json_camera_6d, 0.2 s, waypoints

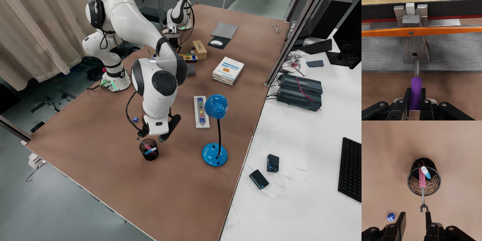R -149 44 727, -30 42 86, -47 72 -52, 33. L -57 -536 1390, 4 97 26, -100 4 -1, 16. Camera 849, -1 -59 -81
{"right": {"position": [-0.149, 0.044, 0.727], "rotation": [0.829, 0.559, 0.023, -0.469, 0.717, -0.515], "gripper": 0.033}, "left": {"position": [-0.057, -0.536, 1.390], "rotation": [0.024, 0.255, -0.967, -0.999, 0.042, -0.014], "gripper": 0.016}}

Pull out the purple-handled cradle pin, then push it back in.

{"right": {"position": [-0.149, 0.044, 0.728], "rotation": [0.827, 0.562, 0.020, -0.473, 0.714, -0.516], "gripper": 0.032}, "left": {"position": [-0.054, -0.547, 1.389], "rotation": [0.023, 0.245, -0.969, -0.999, 0.036, -0.015], "gripper": 0.000}}
